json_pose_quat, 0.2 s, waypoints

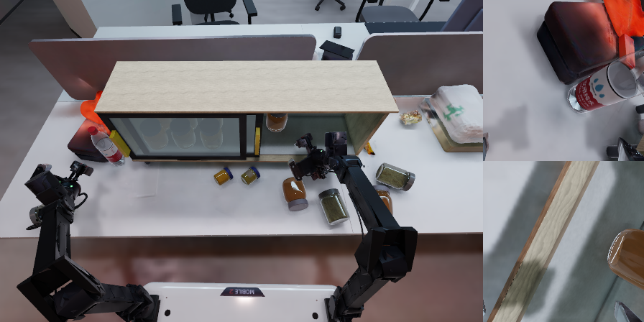R 488 -221 155, 59 37 -72, 56 45 69, 88. L 372 569 181, 73 38 -56, 67 -57 48, 88. Camera 6 -15 891, 52 2 -85, 2 -100 -1
{"right": {"position": [0.488, -0.221, 0.155], "rotation": [0.194, 0.416, 0.828, 0.321], "gripper": 0.088}, "left": {"position": [0.372, 0.569, 0.181], "rotation": [0.032, 0.753, 0.463, 0.466], "gripper": 0.088}}

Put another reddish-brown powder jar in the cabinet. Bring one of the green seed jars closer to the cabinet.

{"right": {"position": [0.453, -0.216, 0.125], "rotation": [0.142, 0.298, 0.919, 0.216], "gripper": 0.089}, "left": {"position": [0.351, 0.609, 0.161], "rotation": [0.035, 0.719, 0.595, 0.357], "gripper": 0.089}}
